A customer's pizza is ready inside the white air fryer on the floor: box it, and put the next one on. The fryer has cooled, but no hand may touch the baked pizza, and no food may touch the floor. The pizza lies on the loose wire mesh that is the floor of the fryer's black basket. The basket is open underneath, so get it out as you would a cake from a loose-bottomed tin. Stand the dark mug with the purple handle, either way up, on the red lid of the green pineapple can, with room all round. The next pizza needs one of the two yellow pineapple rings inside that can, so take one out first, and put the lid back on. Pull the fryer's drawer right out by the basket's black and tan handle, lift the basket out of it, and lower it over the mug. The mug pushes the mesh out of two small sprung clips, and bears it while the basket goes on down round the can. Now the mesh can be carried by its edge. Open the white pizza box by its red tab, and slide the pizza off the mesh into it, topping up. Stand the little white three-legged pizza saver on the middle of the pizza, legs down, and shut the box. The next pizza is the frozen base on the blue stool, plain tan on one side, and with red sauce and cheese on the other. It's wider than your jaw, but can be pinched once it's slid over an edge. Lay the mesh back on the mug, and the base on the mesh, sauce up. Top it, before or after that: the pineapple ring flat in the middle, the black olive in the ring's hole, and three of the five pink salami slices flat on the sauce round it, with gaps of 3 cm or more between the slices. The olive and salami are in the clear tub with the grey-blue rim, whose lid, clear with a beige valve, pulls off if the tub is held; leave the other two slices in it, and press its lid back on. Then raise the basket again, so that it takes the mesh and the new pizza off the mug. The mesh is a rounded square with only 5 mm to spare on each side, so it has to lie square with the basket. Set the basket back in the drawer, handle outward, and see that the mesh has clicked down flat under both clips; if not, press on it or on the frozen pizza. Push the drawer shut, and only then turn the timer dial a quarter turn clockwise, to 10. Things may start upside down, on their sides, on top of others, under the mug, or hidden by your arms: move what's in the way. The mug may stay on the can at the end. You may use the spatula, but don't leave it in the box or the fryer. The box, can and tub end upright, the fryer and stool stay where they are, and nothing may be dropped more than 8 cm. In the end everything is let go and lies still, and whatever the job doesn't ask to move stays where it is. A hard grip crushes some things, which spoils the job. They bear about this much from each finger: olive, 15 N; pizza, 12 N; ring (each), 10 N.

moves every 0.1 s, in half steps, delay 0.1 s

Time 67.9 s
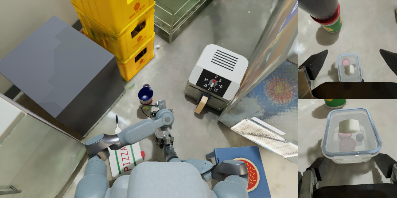C568 R516858330481563575596498526082e595750260 L512820358498591542599495516100e434747284

L506556446485492500500e508502500
L507554450485494500500
L508550454487494499500
L505534467492496500500
L504528472494496500500
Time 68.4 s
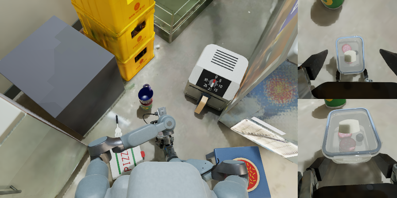C568 R516858330481563575596498526082e595750260 L513833346496595531597497523100e436749282

L505526474494496500500e501494510
L506528471493496498500e500490515
L500518485496498501500
L498516486496498501500
L503514489
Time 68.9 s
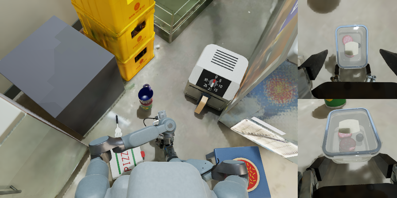C568 R516858330481563575596498526082e595750260 L514839340495596526596498526100e437748283

L504514486496498499500
L504512486e500488516
L505510488e500486521
L498510494498500501500
L498508494
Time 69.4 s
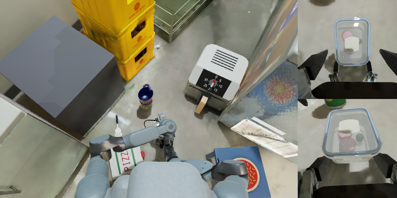C568 R516858330481563575596498526082e595750260 L514842337495597524596498528100e437747285

hold
hold
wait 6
L502522506
L501544512
L494546510
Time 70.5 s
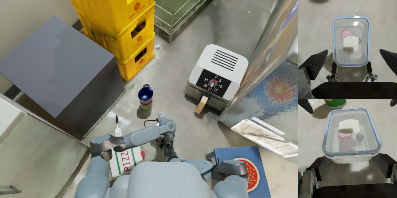C568 R516858330481563575596498526082e595750260 L515845338496597523596497528100e438747285

L491536507501498504500
L493528506
L495526504e507494509
L494516502500500500460e503494510
L495502505501500502460
